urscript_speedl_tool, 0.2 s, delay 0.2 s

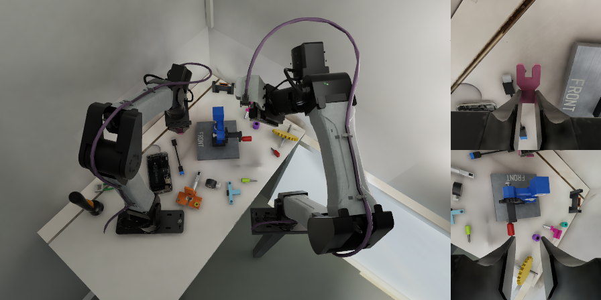R 77 564 406, -72 63 28, 6 -35 93, 29. L -146 783 494, -5 95 32, 99 1 11, 15. Camera 837, 1 88 47, 100 -1 0

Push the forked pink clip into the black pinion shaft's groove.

speedl(in_tool([0.000, 0.000, 0.000, 0.00, 0.00, 0.00]), a=5) # right
rq_move(167) # right
speedl(in_tool([-0.026, 0.031, -0.086, -0.20, -0.02, -0.20]), a=5) # left
rq_move(255) # left
